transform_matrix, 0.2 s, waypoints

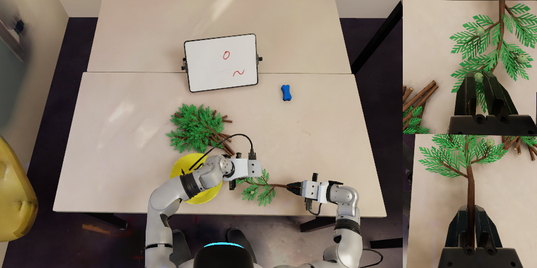R 283 -229 70, 26 79 -56, 96 -13 25, 9. L 317 -78 99, 15 -52 -84, -99 -3 -15, 11. Camera 59 41 1008, 40 3 -92, 3 -100 -1
right matrix: -0.125 0.958 0.256 0.283 0.599 -0.133 0.789 -0.229 0.791 0.252 -0.558 0.070; gripper: 0.009
left matrix: -0.050 -0.988 0.147 0.317 -0.856 -0.033 -0.515 -0.078 0.514 -0.152 -0.844 0.099; gripper: 0.011

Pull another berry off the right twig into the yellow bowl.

right gripper: 0.000
left matrix: -0.045 -0.988 0.146 0.314 -0.858 -0.036 -0.513 -0.075 0.512 -0.149 -0.846 0.108; gripper: 0.008
